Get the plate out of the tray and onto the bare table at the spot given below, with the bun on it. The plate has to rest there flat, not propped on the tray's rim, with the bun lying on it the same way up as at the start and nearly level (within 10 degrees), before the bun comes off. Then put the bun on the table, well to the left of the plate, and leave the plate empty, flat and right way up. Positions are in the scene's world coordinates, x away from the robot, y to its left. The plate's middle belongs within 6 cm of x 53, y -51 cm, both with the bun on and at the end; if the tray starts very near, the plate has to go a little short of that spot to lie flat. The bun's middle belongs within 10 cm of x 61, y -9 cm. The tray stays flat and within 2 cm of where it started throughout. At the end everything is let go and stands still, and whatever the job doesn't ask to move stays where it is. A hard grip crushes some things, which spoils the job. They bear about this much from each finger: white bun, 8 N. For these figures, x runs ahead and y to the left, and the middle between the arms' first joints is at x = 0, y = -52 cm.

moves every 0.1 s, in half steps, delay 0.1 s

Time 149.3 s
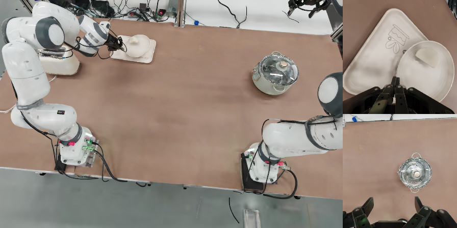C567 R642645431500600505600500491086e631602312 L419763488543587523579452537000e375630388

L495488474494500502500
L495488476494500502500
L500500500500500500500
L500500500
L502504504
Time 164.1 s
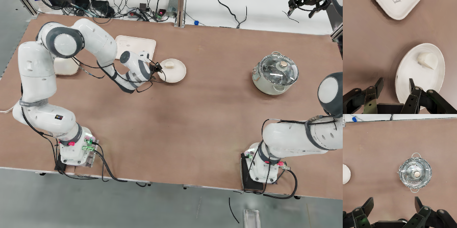C567 R642645431500600505600500491086e631602312 L483766437541587529572450549054e399633382

L532438501492476502500e600446334
L540446509490470504500e592470350
L534460511490476504500e569488390
L531478521488472510500e568508410
L531496533484466514500
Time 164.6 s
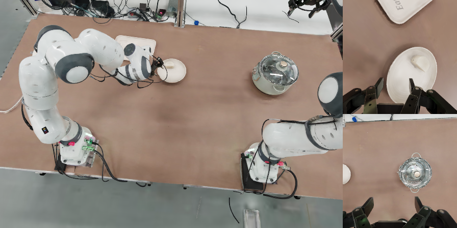C567 R642645431500600505600500491086e631602312 L486757438535590528563456564054e414623358

L537508545482462516500
L549514557484462516500
L558522566486464518500
L564526572487464520500
L568526572487464520500
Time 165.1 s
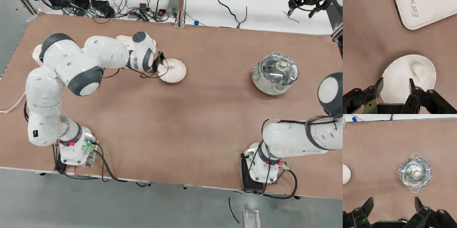C567 R642645431500600505600500491086e631602312 L487754443522596518544473586054e422626350

L570526572487466520500
L570524570487466520500
L559524556494480518500
L555526553496482516500
L551528549496484514500
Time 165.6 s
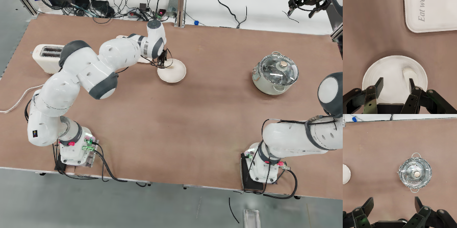C567 R642645431500600505600500491086e631602312 L493755451512599509522488597054e431637352

L549526545494484514500
L545524537498494512500
L543524533498496512500
L541526529500498512500
L541526525498496512500
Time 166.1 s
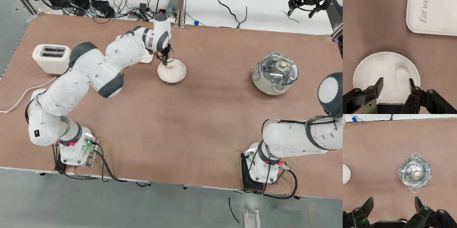C567 R642645431500600505600500491086e631602312 L497755457506600503507497600054e434646359

L541526525500496512500
L541528525498496512500
L539530525500498510500
L536530519502504508500
L532532513504508508500
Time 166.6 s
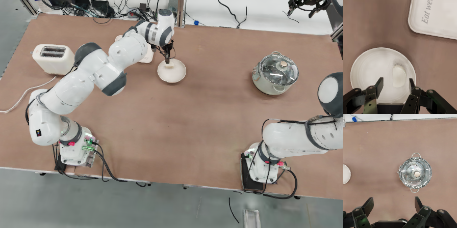C567 R642645431500600505600500491086e631602312 L499754460503600498497502600054e435651364

L530530505504510506500
L530530501504510506500
L530528499504510506500
L528528499504512506500
L526526501504510504500
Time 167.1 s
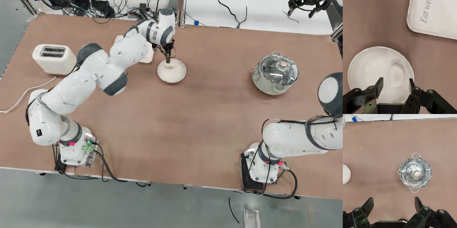C567 R642645431500600505600500491086e631602312 L500756461502600498497502600054e435654365

L524518503504508502500
L518508502504506502500
L512498502
L504490502
L500490502
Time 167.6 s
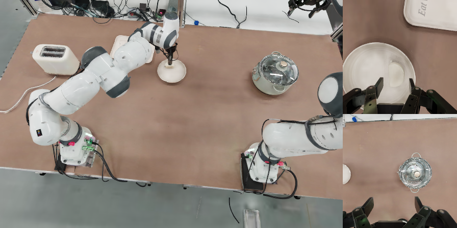C567 R642645431500600505600500491086e631602312 L503760461499600500501500600054e437659366

L496492500
L494494498
L496496496
L496496494
L498496494
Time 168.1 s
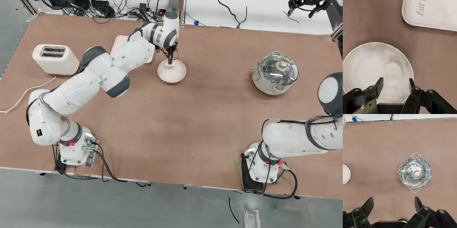C567 R642645431500600505600500491086e631602312 L503759462499600501501499600054e437659366

L498496494
L496498494
L496500494
L496502496
L496502496
L498502496
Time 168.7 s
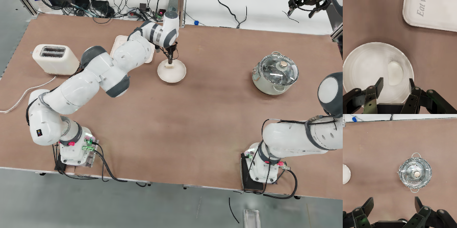C567 R642645431500600505600500491086e631602312 L503758462500600500501500600054e437659366

L500500496
L500500496
L502500496
hold
hold
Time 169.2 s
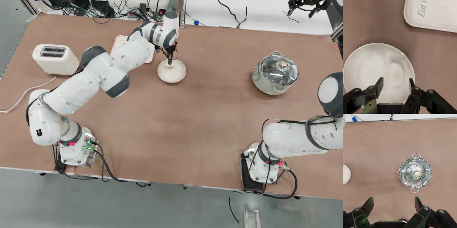C567 R642645431500600505600500491086e631602312 L503758461499600500501500600054e437658366

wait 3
L500506504
L500512504500498498500
L500518502
L502522502500496498500
L504524502
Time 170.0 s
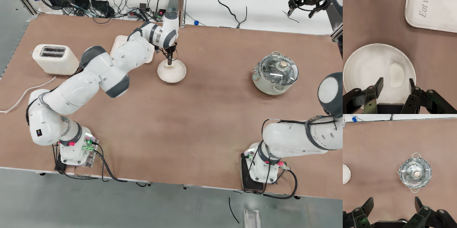C567 R642645431500600505600500491086e631602312 L502759461499600499500501600054e437658366

L504520504
L506522506
L506524508502496498500
L506528508
L506530508502494498500
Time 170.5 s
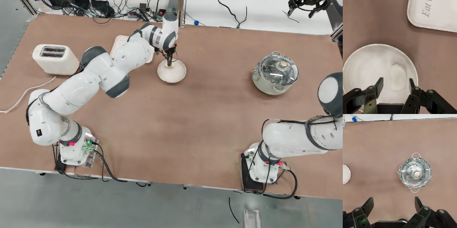C567 R642645431500600505600500491086e631602312 L502762460499600499499501600054e437658365

L508534510
L508530510
L510530510
L510530510
L510530512
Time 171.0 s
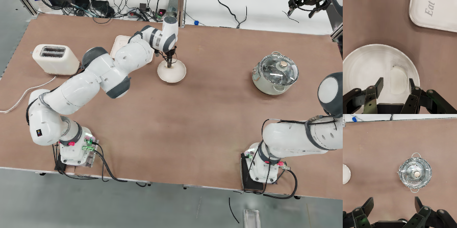C567 R642645431500600505600500491086e631602312 L501765460499600499498501600054e437660365

L510532512
L510534512
L512530512
L512524512
L512518512
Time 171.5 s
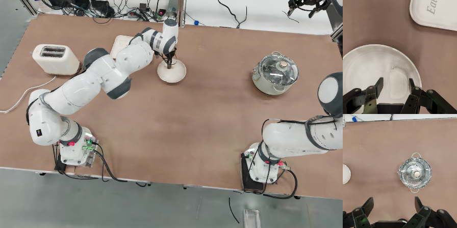C567 R642645431500600505600500491086e631602312 L501768459498600500498500600054e438661365

L512514512500496494500
L514514512500496494500
L512514512500496494500
L512512510
L512510510
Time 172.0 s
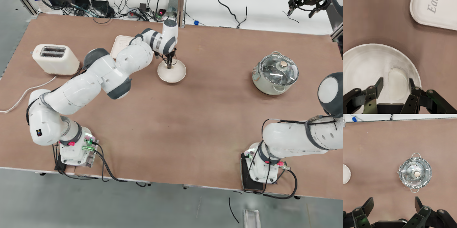C567 R642645431500600505600500491086e631602312 L501769460498600500497500600054e438661366

L510506508
L510500506
L506498504
L504498500
hold
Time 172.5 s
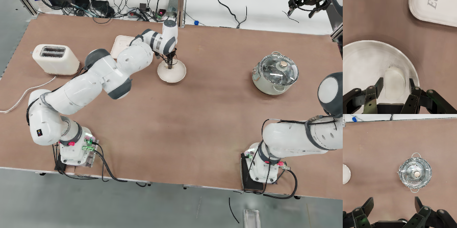C567 R642645431500600505600500491086e631602312 L503770461501600500496500600054e438664367

hold
L496500496
L496500496
L496500496
L496500496
L496498498
L496498498
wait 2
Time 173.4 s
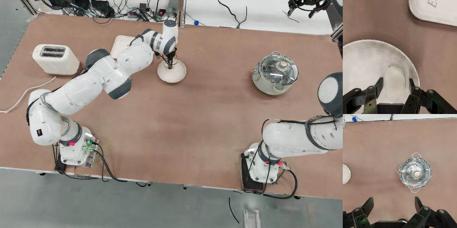C567 R642645431500600505600500491086e631602312 L503770461500600500496500600054e438664367

L498498500500502500482
L498498500500502500482
L498498500500502500482
hold
hold
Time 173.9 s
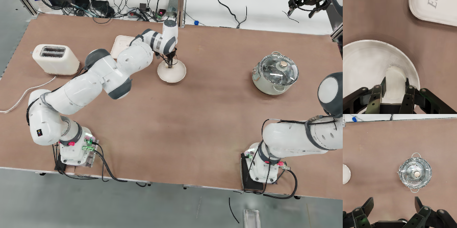C567 R642645431500600505600500491086e631602312 L503771461500600500496500600036e438664367

hold
hold
hold
hold
hold
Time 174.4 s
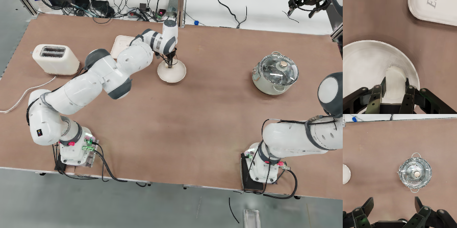C567 R642645431500600505600500491086e631602312 L503771461500600500497500600036e438664367

hold
L500490498
L500482498
L500464498
L498450498
L498436496
L496428494
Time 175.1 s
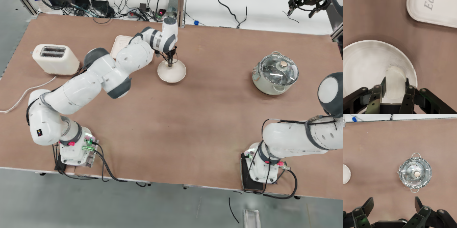C567 R642645431500600505600500491086e631602312 L503766462501600500497500600036e437662367

L496446494
L494468492
L492490492502500506500
L490502492502500508500
L488506494502500508500
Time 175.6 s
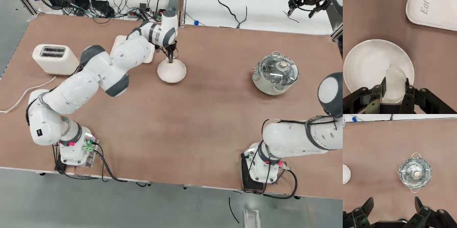C567 R642645431500600505600500491086e631602312 L504758462503600498497502600036e436658366

L490504496504500508500
L492504498504500506500
L494502498504500504500
L496500502
L498498504
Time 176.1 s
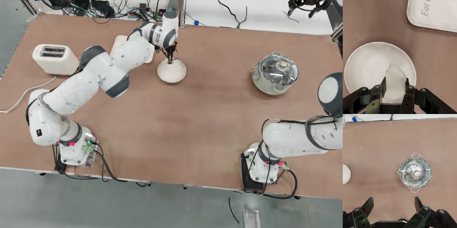C567 R642645431500600505600500491086e631602312 L503758460500600499498501600036e436658366

L500498504
L502498504
hold
hold
hold
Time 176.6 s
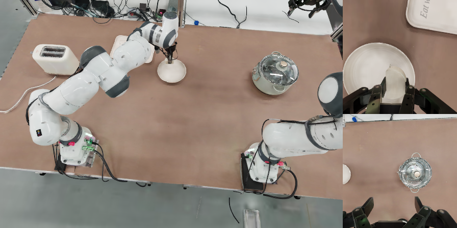C567 R642645431500600505600500491086e631602312 L502758461500600500498500600036e437658365

hold
hold
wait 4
L484502500
L466502499
L440500496
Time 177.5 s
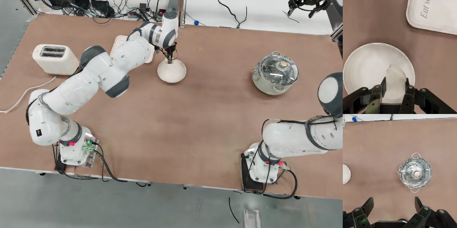C567 R642645431500600505600500491086e631602312 L502758461500600500497500600036e437657365

L420498494
L406494492
L398492491
L396490491
L396490491
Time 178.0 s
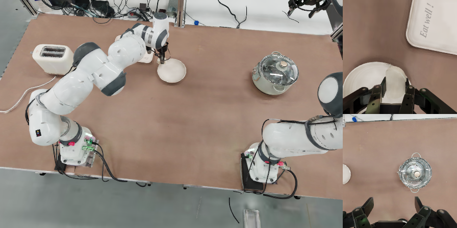C567 R642645431500600505600500491086e631602312 L488759461500600500495500600036e434649362

L398490491
L400490491
L400490493
L402488496
L402488498
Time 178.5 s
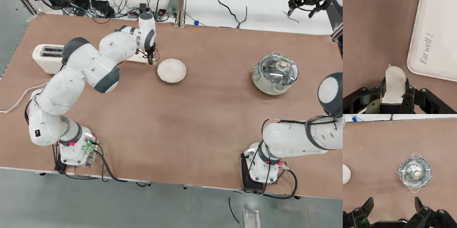C567 R642645431500600505600500491086e631602312 L469760460499600500496500600036e429640360

L404486500
L406484502
L406484502
L408482504
L408482506e456460505
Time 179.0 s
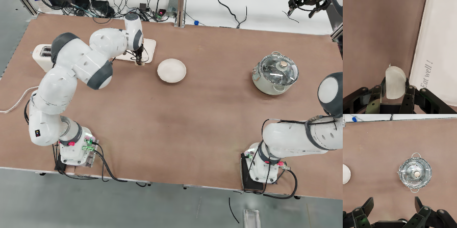C567 R642645431500600505600500491086e631602312 L450760459499600499496501600036e424633359

L408482508e454460507
L406482510
L404480512
L404480514
L404478514
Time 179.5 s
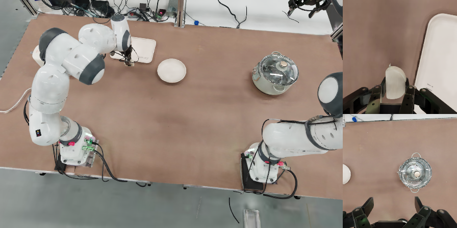C567 R642645431500600505600500491086e631602312 L433761457499600499496501600036e418628360

L404478516
L404478516
L404478518
L404480518
L401482520
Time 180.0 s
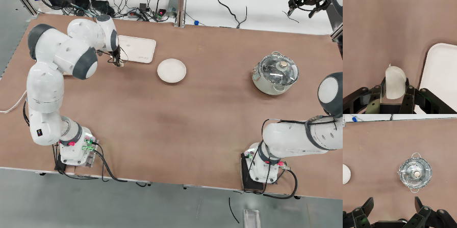C567 R642645431500600505600500491086e631602312 L415761456499600498496501600036e412624361

L411496520
L425508522
L443512525
L469518527504500496500
L487522530506500494500
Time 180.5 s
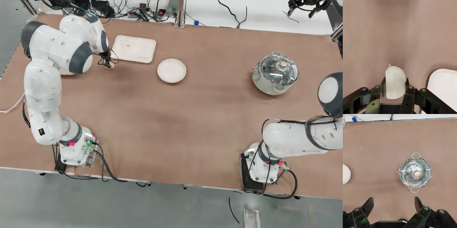C567 R642645431500600505600500491086e631602312 L399763454498600498497502600036e408623364

L495524532506500494500e497518530
L495524534506500494500
L491524536506500496500
L489522538506500496500
L491520538506498496500
